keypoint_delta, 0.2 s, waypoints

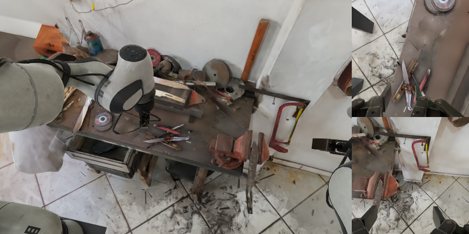R 413 564 267, 9 88 47, 98 -1 -19, 88. L -111 756 474, -2 100 8, -3 -8 100, 42. Camera 957, 0 84 54, 100 0 0

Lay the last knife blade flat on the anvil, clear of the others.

R500500500496500501504500499 L501546492496498507507500498
